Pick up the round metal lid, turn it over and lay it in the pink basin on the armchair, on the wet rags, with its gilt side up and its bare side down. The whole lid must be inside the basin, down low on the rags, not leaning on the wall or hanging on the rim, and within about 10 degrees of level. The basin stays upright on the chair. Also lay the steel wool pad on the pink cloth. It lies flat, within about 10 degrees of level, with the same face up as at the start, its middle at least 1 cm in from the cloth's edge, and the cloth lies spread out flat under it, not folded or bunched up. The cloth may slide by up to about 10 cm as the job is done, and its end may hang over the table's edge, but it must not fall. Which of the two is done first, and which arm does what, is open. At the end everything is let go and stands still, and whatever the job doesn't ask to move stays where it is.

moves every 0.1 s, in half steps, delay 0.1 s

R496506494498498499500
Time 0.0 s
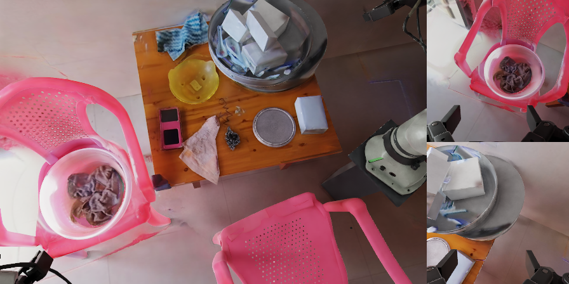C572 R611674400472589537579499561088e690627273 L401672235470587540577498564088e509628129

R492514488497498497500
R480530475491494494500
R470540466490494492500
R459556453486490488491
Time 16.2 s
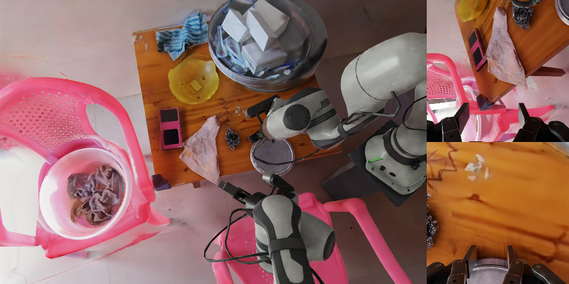C572 R543768341490597523589498545044e612611320 L513738287441563551559577474068e521621169

R505462493494500498500 L615556519506536522495
R483442493493502497500 L614558518507536520495
R468434489490502494500 L616556517509538521500
R442436479486502492510 L609554518510536519500
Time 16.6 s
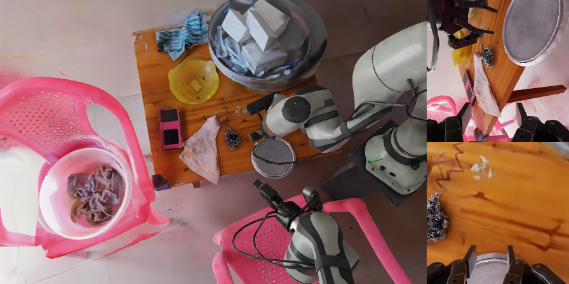C572 R542760339492598518590499544044e619608323 L539749290450552569537585463062e535638164

R427442473486504492510 L602552515510532517500
R414456484484504491514 L581540513507526514500
R409466502482506491507 L565534511506520511500
R424480512485504494509 L537524509505512509500
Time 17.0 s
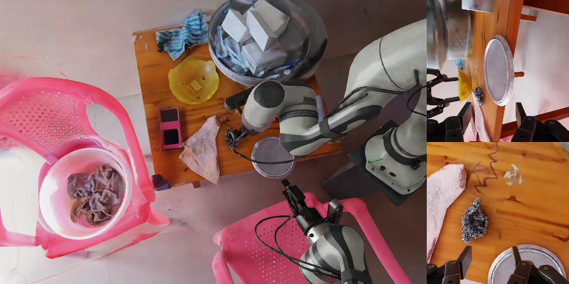C572 R526749335498600508591498542059e619608323 L560758292462542583519591462062e543655160

R445488508489502495500 L523518507504508506500
R478494500 L503512503
R493496501 L495506502
R503498503 L491504501
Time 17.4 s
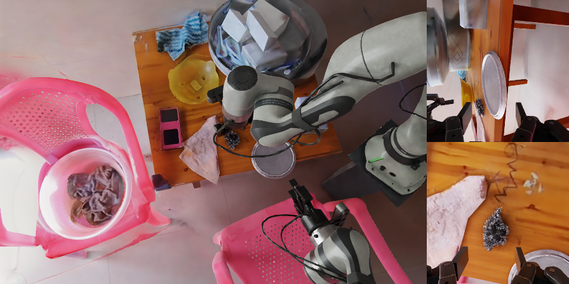C572 R517747336502600501591498540065e612611325 L565761293466539586514592464062e544660159

L491504501
R499496502 L496504500
R501496503
hold
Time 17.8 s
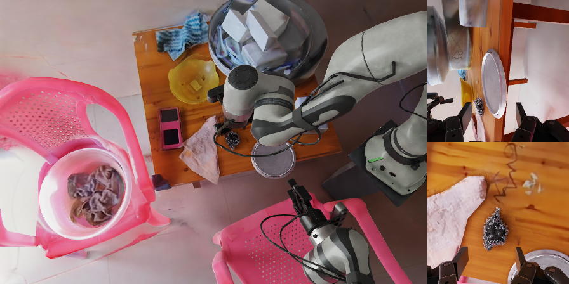C572 R517747336501600501591499540065e612611325 L565761293465539585514592463062e545660159

hold
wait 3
R500510500 L496504509502500501500
R500518500 L495510517506500502500
R498532499 L490520535509500504500
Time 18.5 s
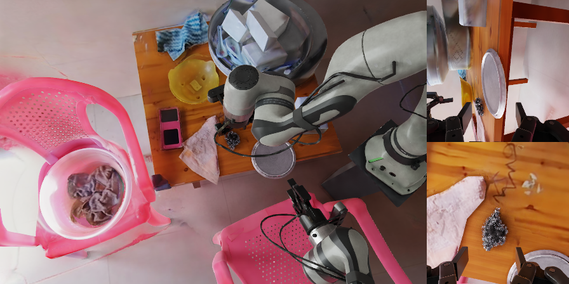C572 R518748337501600501591499540065e612611325 L564762294465538586513592464062e545662159

R497540501 L490526546513500505500
R497546501 L486522550511500505500
R497548501 L487516549507500503500
R496544498 L487506542
